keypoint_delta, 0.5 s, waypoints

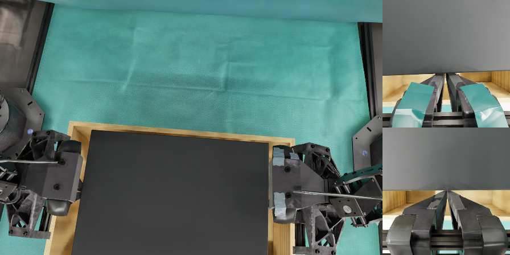R 135 576 55, -47 88 1, 7 3 100, 0. L -179 584 76, 46 89 -5, -9 -1 -100, 0. Camera 830, 1 95 30, 100 -1 0

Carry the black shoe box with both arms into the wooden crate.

R485565499490494508491493508 L509558502515493505515493505
